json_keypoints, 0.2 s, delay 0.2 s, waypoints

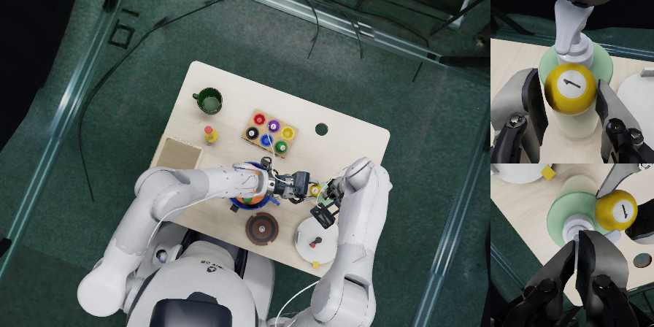R 428 -260 259, -22 12 -97, 50 87 0, 0. L 430 -216 208, 21 -94 -26, -98 -22 0, 40. Camera 334 -13 1535, 8 3 -100, 34 -94 0
{"right": {"points": [454.5, -274.4, 375.2, 423.4, -268.4, 259.0, 433.3, -251.0, 259.0]}, "left": {"points": [404.4, -102.8, 239.3, 400.6, -222.5, 208.1, 459.2, -209.3, 208.3]}}

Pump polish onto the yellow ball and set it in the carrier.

{"right": {"points": [453.4, -273.5, 360.8, 420.8, -267.2, 245.0, 430.8, -249.8, 244.9]}, "left": {"points": [404.0, -103.1, 240.9, 420.4, -218.0, 208.8, 440.2, -213.4, 208.9]}}
